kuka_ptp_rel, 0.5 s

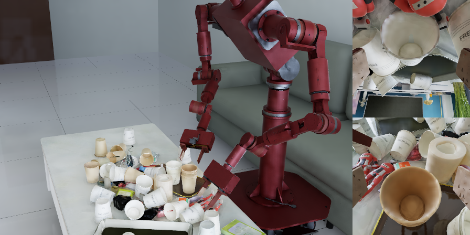R joints -51 105 46 -59 -21 11 12, 332 136 157, 59 62 -52, 71 -70 -3, 74. L joints 39 61 -15 -80 28 53 76, 357 368 93, 64 8 -76, -17 99 -4, 74. Camera 964 1673 955, -33 -88 -34, -94 35 0

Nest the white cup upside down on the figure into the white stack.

R: PTP_REL {A1 6.91, A2 -10.50, A3 -5.32, A4 -10.89, A5 11.83, A6 9.65, A7 -11.07}
R: GRIP(74.0)
L: GRIP(74.0)
